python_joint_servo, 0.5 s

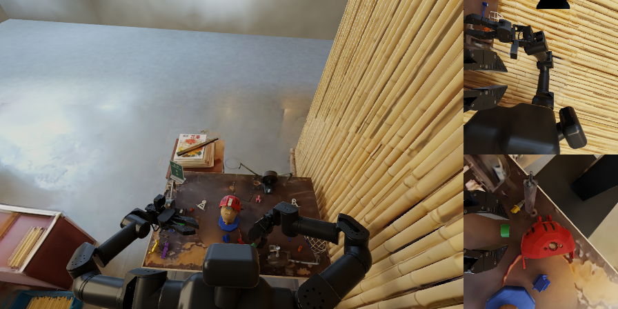R joints -85 -57 110 -119 -9 17 63, 334 -132 64, -16 19 -97, 74 67 1, 49. L joints -26 73 -46 -104 79 -2 -85, 288 159 313, -33 -93 16, -89 36 28, 25. Camera -99 -3 1261, 66 1 -75, 5 -100 2
right.servo_j([-1.487, -0.998, 1.919, -2.075, -0.150, 0.288, 1.096])
right.gripper.move(0.049)
left.servo_j([-0.446, 1.266, -0.807, -1.816, 1.376, -0.040, -1.480])
left.gripper.move(0.025)

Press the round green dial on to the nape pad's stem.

right.servo_j([-1.437, -0.953, 1.947, -2.038, -0.118, 0.295, 1.050])
left.gripper.move(0.026)
